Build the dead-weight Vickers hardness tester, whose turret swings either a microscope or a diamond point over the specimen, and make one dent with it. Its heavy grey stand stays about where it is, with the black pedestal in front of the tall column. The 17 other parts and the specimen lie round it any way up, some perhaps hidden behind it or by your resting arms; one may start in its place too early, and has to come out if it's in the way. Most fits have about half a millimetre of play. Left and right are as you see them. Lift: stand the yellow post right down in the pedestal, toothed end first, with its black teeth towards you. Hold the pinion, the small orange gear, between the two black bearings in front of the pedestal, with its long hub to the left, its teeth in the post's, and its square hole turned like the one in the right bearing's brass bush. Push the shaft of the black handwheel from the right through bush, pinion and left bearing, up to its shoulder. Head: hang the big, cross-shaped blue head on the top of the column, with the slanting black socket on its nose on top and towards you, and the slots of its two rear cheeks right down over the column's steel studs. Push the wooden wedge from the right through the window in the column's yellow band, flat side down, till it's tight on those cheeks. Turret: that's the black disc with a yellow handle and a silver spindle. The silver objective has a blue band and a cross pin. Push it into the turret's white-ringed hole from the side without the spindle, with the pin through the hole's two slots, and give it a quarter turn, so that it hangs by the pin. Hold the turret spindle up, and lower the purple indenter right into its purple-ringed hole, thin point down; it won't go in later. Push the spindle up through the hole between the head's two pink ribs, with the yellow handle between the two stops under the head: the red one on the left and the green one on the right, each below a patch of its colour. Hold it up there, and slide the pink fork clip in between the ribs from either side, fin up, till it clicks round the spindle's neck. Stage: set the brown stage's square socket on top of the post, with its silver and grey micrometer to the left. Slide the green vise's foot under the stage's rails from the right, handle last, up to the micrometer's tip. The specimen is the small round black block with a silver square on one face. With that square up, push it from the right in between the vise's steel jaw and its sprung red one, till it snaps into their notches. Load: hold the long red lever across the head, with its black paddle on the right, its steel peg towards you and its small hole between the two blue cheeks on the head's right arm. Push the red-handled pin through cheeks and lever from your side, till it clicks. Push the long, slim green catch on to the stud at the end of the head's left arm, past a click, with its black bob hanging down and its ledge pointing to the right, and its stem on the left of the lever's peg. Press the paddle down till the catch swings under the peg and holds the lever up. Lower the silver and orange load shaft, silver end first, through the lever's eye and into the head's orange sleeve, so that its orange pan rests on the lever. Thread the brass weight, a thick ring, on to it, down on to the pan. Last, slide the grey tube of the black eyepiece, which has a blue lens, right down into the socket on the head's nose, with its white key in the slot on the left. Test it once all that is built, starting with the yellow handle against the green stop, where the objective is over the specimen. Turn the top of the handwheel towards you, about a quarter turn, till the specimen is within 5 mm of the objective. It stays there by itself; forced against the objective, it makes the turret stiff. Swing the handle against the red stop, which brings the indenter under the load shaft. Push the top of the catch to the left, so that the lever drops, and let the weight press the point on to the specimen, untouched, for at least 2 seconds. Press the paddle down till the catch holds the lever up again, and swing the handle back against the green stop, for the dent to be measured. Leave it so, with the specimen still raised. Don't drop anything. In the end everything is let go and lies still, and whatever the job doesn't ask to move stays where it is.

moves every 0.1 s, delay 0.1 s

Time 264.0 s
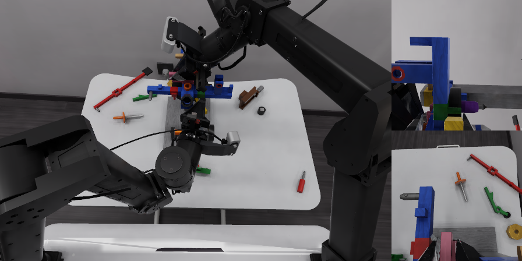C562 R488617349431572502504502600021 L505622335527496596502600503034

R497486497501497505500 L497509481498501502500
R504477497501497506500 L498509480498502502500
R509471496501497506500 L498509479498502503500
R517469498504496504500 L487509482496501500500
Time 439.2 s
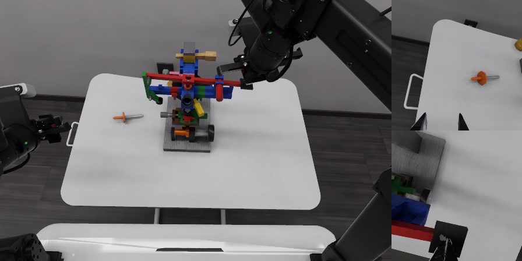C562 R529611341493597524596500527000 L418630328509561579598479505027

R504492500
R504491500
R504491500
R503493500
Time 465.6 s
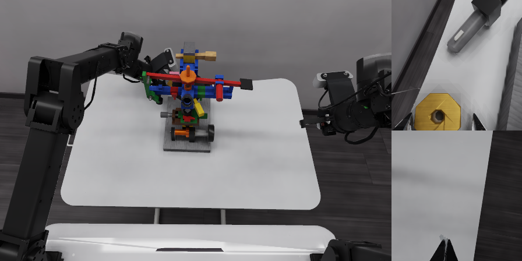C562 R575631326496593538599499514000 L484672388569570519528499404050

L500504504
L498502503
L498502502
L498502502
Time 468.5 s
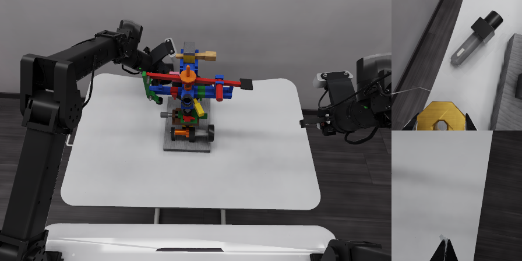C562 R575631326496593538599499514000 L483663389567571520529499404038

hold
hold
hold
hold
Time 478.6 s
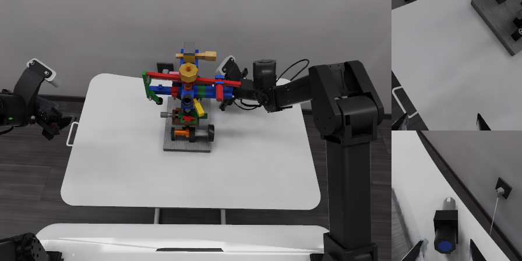C562 R515666382424546545551501586035 L425627329539578549582495443058

L491509495498498500500
L493507496
L494507497498499500500
L494507497498499500500
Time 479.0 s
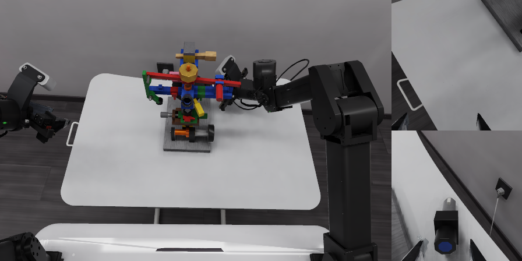C562 R515666382423546545551501586035 L421628329537578550584495445058

L495508496
L494508496498498500500
L497506496
L499504497
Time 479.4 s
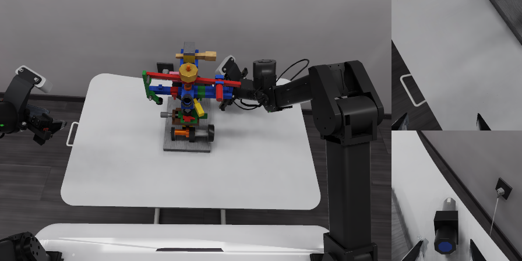C562 R515666382423546545551501586035 L419630328536579550585495447058

L500503498
L500503498
L500503498
L500503498
L500503498
L500502498
hold
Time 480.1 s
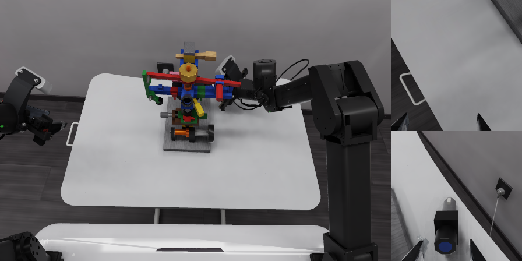C562 R515666382423546545551501586035 L419630328536579550585495447058

hold
hold
hold
R491505505
R482509510
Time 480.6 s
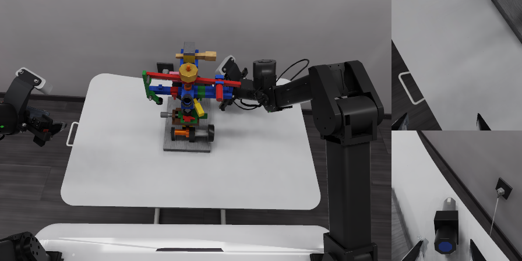C562 R514667383423545545551500586035 L419631327536579549585494447058

R482510509
R486508508
R494505506
R498503504
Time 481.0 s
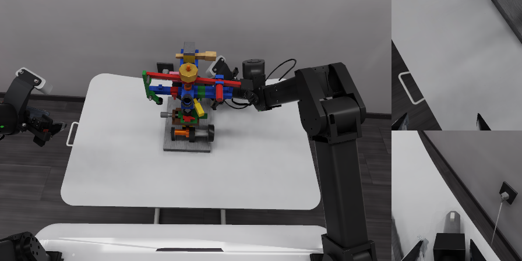C562 R508670385423545544550500587035 L419631327536579549585494447058

R500502503
R501501503
R501501502
R501501502
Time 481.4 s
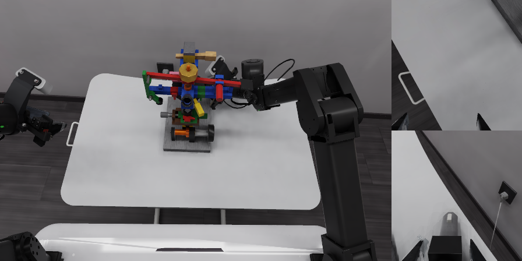C562 R508670385423545545550500587035 L419631327536579549585494447058

R502501502
R501500501500502500464
R500500500500501501464
R500500500500501501478
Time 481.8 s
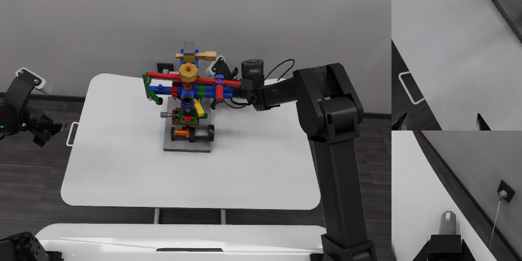C562 R508670386423546545551501586022 L419631327536579549585494447058

R500499500500500500479
R500499500501500500479
R500500500500500500479
hold
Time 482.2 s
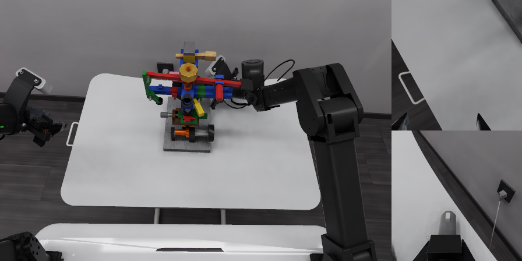C562 R508670386423545546552501586022 L419631327536579549585494447058

hold
R501488500
R502477499
R502468499
R502464500
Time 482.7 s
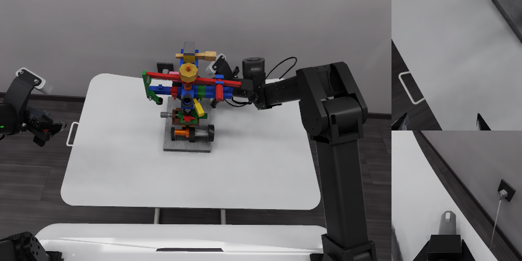C562 R508666385424546545552501586022 L419631327536579549585494447058

R502478499
R501491499
R501499498
R500498499
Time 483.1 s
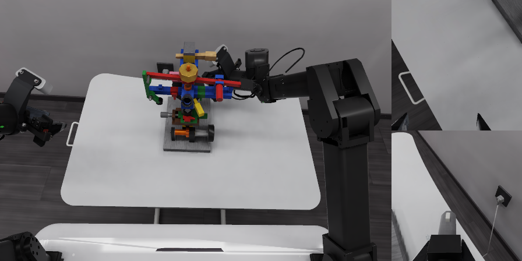C562 R508660385424546546552501586022 L419631327536579549585494447058

R500497500
R500496500
R500497500
R499497500
R499497500
R500498500
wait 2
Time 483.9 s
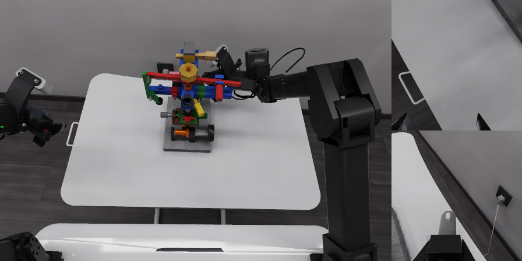C562 R508659385423546545552501586022 L419631327536579549585494447058

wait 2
R512482504502501495490
R525464509503502489490
R533450509505503485490
R534451504504503484490
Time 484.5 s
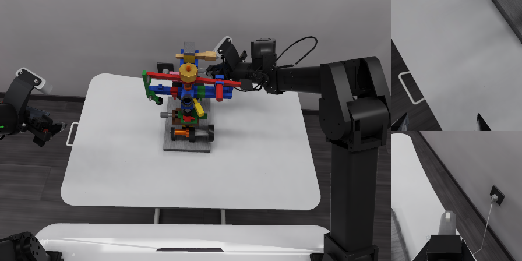C562 R515646388428550549553493585022 L419631327536579549585494447058

R529457493501501484490
R524457486500500484490
R517455479500500484490
R513455475500499484490
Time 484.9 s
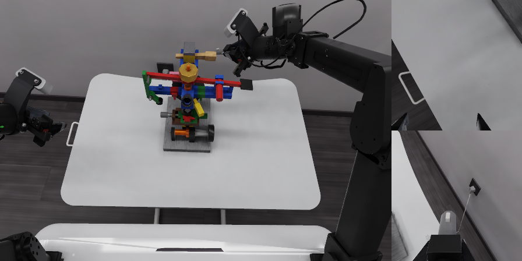C562 R524627385439561551551481584022 L419631327536579549585494447058

R505458469499498484490
R501460465498498484490
R495464460498498484490
R493467457498498484490
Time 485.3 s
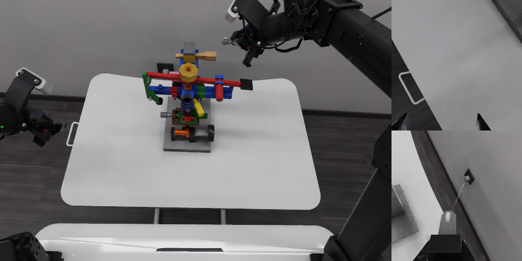C562 R525610375447569550545473585022 L419631327536579549585494447058

R490472454498498484490
R490475453498498484490
R490482458499499485490
R492488463500499487490
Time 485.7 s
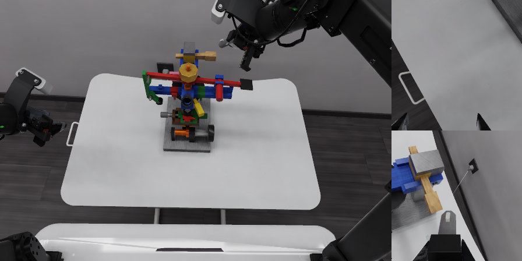C562 R519597358458577548536466587022 L419631327536579549585494447058

R493491467500500487490
R492493467501501487490
R490495466501501486490
R490496467502501486490
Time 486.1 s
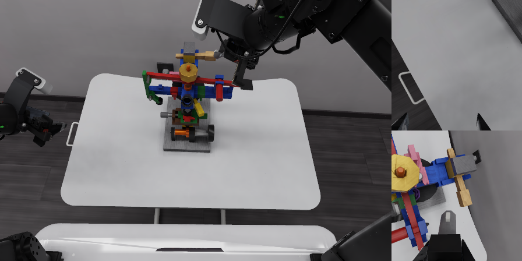C562 R513591342469582548526459587022 L419631327536579549585494447058

R489501469504502485490
R487504469506502484490
R489506476506502486490
R488511479508503486490
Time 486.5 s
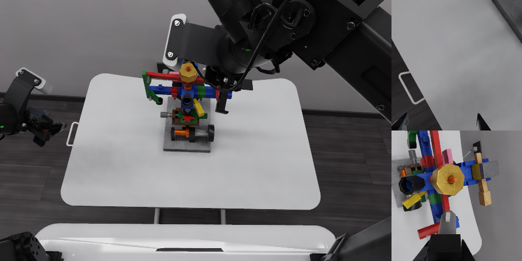C562 R506591329481583552516450585022 L419631327536579549585494447058

R485515481511503484490
R488512486509503488490
R489515492509503489490
R491517495510503490490
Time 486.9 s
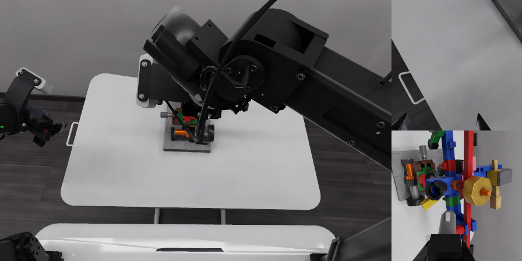C562 R501594322492580559509441580022 L419631327536579549585494447058

R488519494511502490490
R491514497509502492490
R495511503508503494490
R498511507506503496490
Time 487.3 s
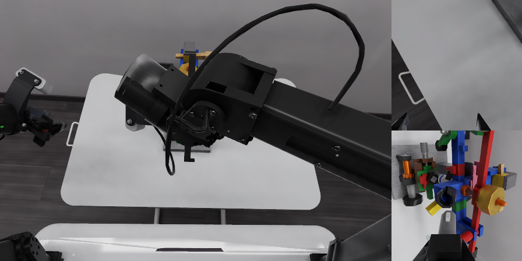C562 R497600319499575566503434575022 L419631327536579549585494447058

R499511507505502496490
R500509507504502497490
R500508506504501496490
R500508506504501496490
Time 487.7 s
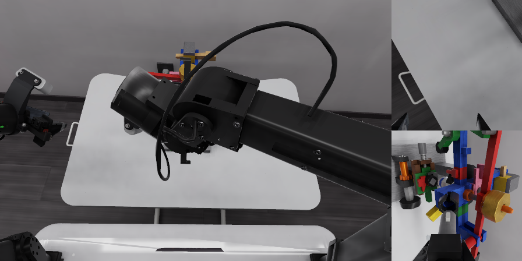C562 R496604320500573569503431573022 L419631327536579549585494447058

R500508506504501496490
R500508506504501496490
R501505505504501496490
R502503504503501496490
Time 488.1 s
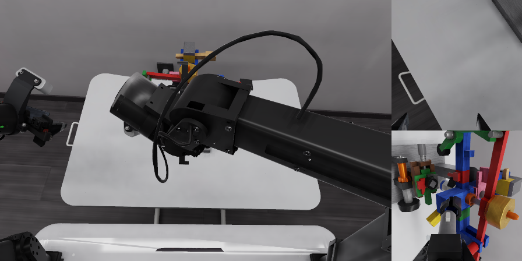C562 R495606321501572570502430572022 L419631327536579549585494447058

R502501503503501497490
R502501503502501497490
R502501503502501497490
R503501503502501497490
R502501502502501497490
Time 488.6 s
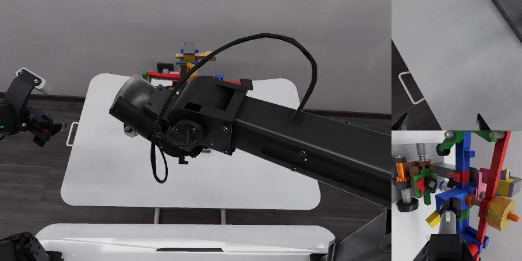C562 R495606322502571571501429571022 L419631327536579549585494447058

R502500501
hold
hold
hold
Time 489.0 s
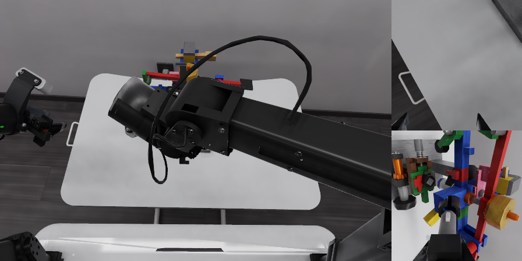C562 R495607322504570571500429570022 L419631327536579549585494447058

hold
R500501501
R500502502
R500502503
R500503503
R500504503
R500505504
R499505504
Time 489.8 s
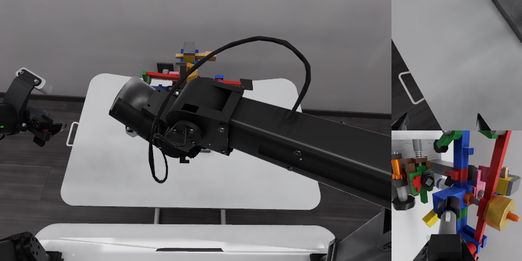C562 R496607323504570572500428570022 L419631327536579549585494447058

R499505503
R499505503
R499505503
R499504503
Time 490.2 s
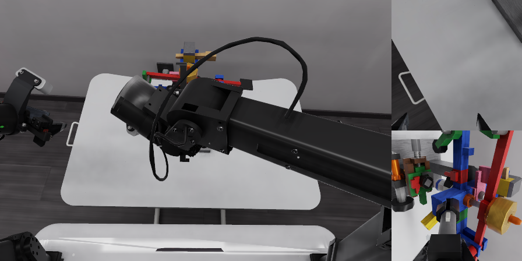C562 R495608324504570572500428570022 L419631327536579549585494447058

R499503502
R499502501
R499502501
R499502501
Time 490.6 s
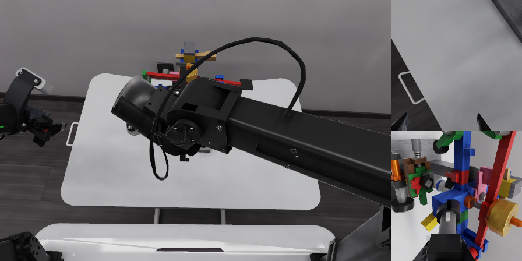C562 R495609324504570571500428570022 L419631327536579549585494447058

hold
hold
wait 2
R500501501499500502490
R500502502
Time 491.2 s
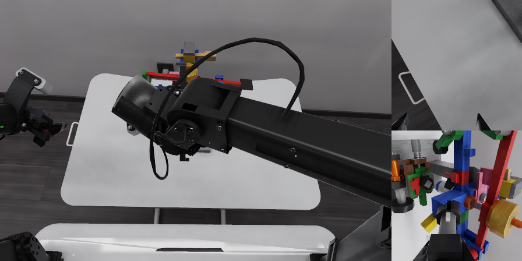C562 R495609324504570571500429570022 L419631327536579549585494447058

R500504503
R501504504
R501505505
R501505505
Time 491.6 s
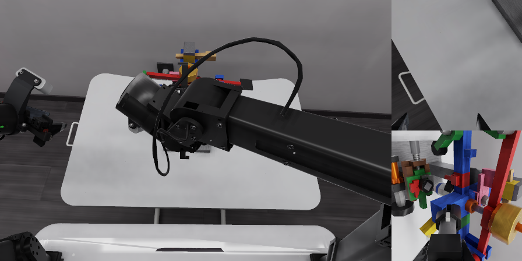C562 R496611326503570571501429570022 L419631327536579549585494447058

R500504503
R500504503
R501505504
R501504503
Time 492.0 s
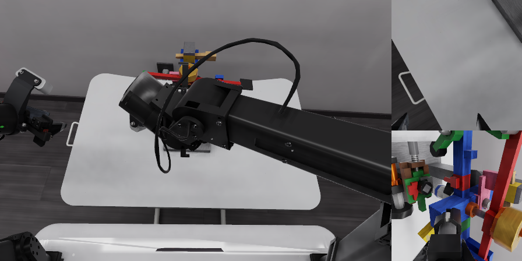C562 R496612328503570571501429570022 L419631327536579549585494447058

R501502501
R500502501
hold
R501502501
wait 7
R500501501499501500522
R500501501499501500522
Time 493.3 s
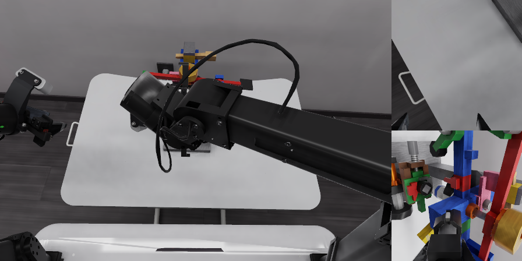C562 R496613328503570571501429570024 L419631327536579549585494447058

R501501500499501499518
R500497498
R499497497
R500499498
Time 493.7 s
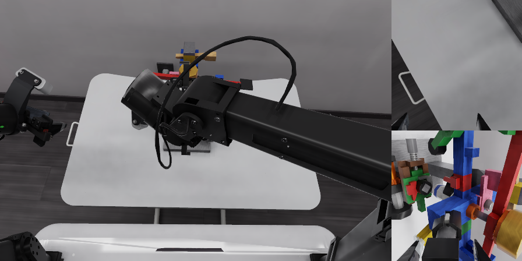C562 R496613329504571570501430571042 L419631327536579549585494447058

hold
R500496496
R500492492
R500488489 L514499496502500503492
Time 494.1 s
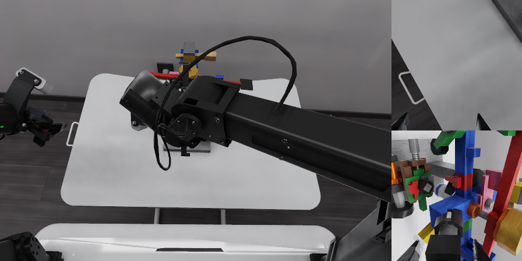C562 R496612327504571570501430571042 L419631327536579549585494447058

R501486488 L528497491504500506492
R502485488 L534495490506499507494
R502485488 L532495492508496506489
R502486488 L533496493509495505490
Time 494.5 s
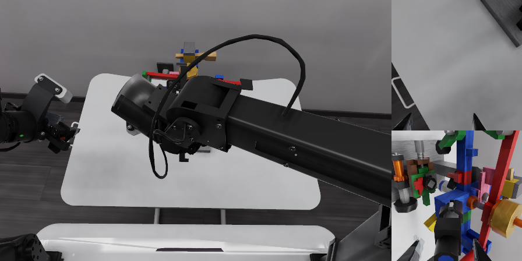C562 R495608322504571570501430571042 L432630323530579553583505445047

R502486488 L532496494511494504494
R515492491499503501500 L532495497513494502489
R529498495498505502500 L533494500514494500490
R535501498497506503500 L532493503515495499494
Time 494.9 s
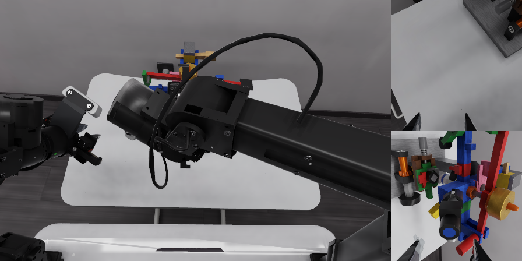C562 R498605319504572570502430572042 L444630319526574563584515448035

R535507501496507504500 L532492505515495498489
R534511503496507504500 L534490506515496498490
R532513505496506505500 L534488506515496497494
R531513505497506506500 L534487506515497497489
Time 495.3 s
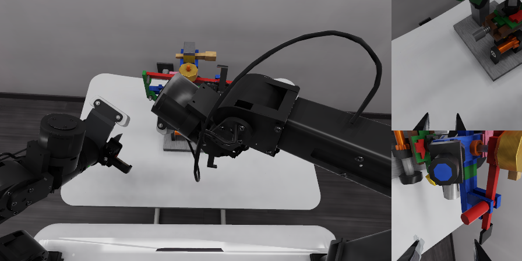C562 R514608320509575565513434574042 L459629319526561575584524451023

R532513505498506506500 L535486505515497497490
R531513505498506506500 L535486505515498498494
R531514506499507506500 L535486505515498498493
R531514505499507507500 L536486504514499499493
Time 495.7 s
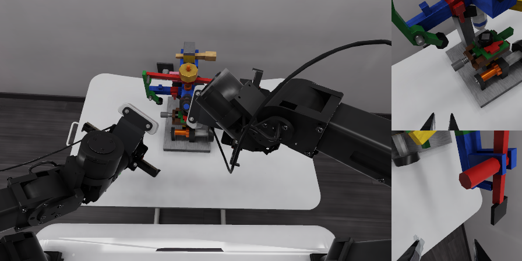C562 R527613322510578562525437574042 L473627319527549583583532455009

R530514505500506507500 L535485504514499499500
R530513505501506508500 L536486506514499499496
R530513506501507508500 L536489508514498500500
R530512506501507508500 L536489508513499501500
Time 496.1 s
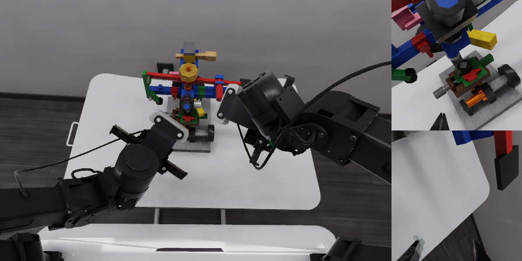C562 R540618323510578561539440570042 L487625320528537589582540458000

R530512506502507508500 L530491512511498501500
R532512506502507508500 L524494517509498501500
R530511507502507508500 L519497518507498501500
R530511507502507508500 L512496515505499500500
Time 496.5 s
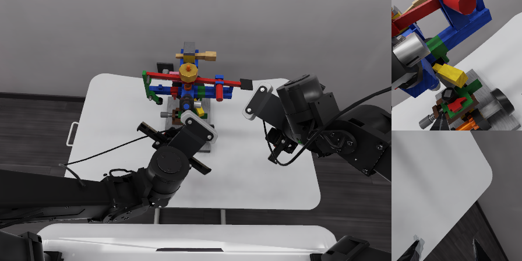C562 R554623325510578561552443564042 L498626325527529592580547462000

R531511506502507508500 L506496512503499499500
R530511506501506508500 L503497511502499498500
R529511505501505508500 L504497507
R528512503500505508500 L505496504
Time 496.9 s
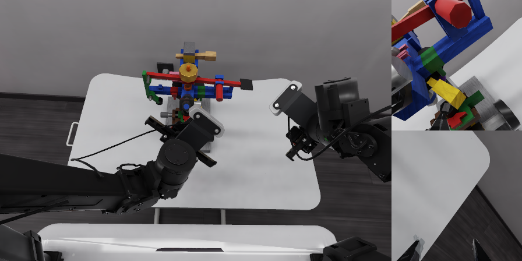C562 R567627326510579561565449556042 L499626329526527593580548464000

R525511502500504508500 L506495503
R517508502500502506500 L505495502
R505503502501499504500 L506496503501498498500
R499501502 L509497503501496499500
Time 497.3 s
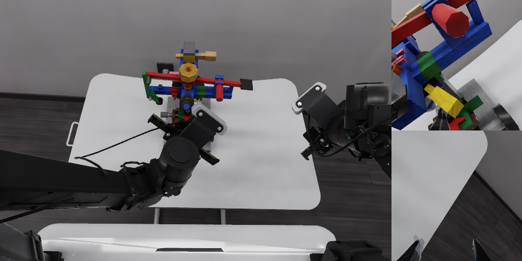C562 R575631326509580559572454552042 L501625330526527593580547464000

R497500502 L509497504501494499500
R498500502 L508497503501494499500
R498500502 L506497503501496498500
R498500502 L504497502500498498500
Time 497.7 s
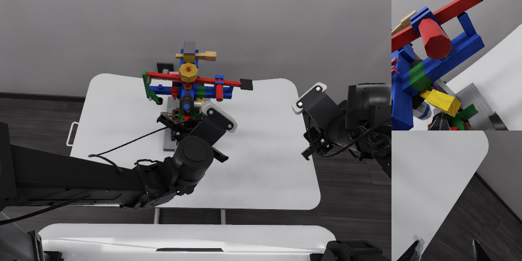C562 R575631326507580560572454553042 L505625331521526594582549469000

L504497502
L504497501
L501497500500500498500
L499497500
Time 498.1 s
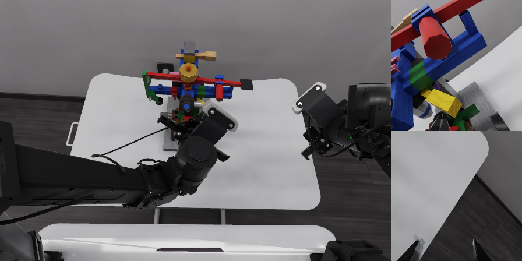C562 R575631327506580560571454553042 L505626331520527594582549469000

L497498498
L495497496
L493496496
L495495496
L497496498
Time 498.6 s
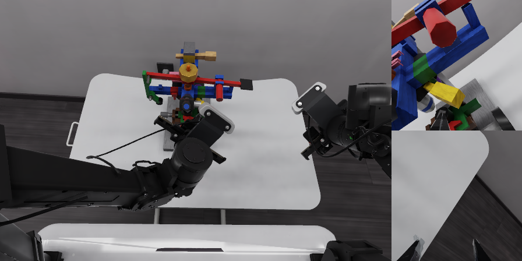C562 R575631327506580560571454553042 L502626330520527594581549468000

L499495499
L500495500
L500495500501499498500
L500495500
L500495500
L500495500
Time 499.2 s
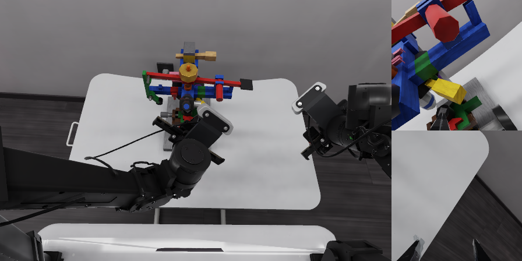C562 R575631327506580560571454553042 L502626329521527594581549468000

L499497501
L499498501
hold
hold
